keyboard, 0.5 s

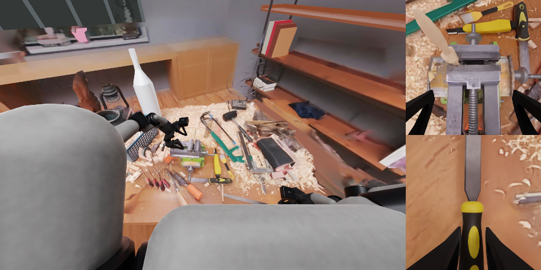R 323 623 191, -52 85 12, 23 1 97, 27. L -95 533 472, 62 78 -5, -7 -1 -100, 89. Base. Camera 677, 0 72 69, 100 0 0

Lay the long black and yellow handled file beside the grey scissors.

R> d12 f8 s8 q9 x27
